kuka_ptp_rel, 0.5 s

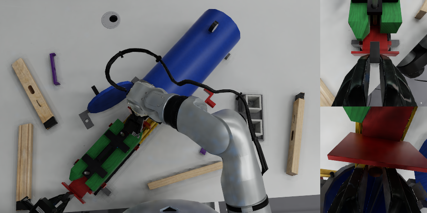R joints -108 -9 118 24 38 5 55, 286 41 90, 6 1 -100, 54 84 4, 17. L joints 85 47 42 -32 -35 -6 -51, 74 241 116, 52 -48 -71, -68 -73 0, 10. Camera 123 12 839, 23 -1 -97, -4 -100 0

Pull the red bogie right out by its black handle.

R: PTP_REL {A1 0.18, A2 -0.05, A3 0.09, A4 0.24, A5 -0.05, A6 -0.16, A7 0.08}
R: GRIP(31.7)
L: GRIP(3.7)
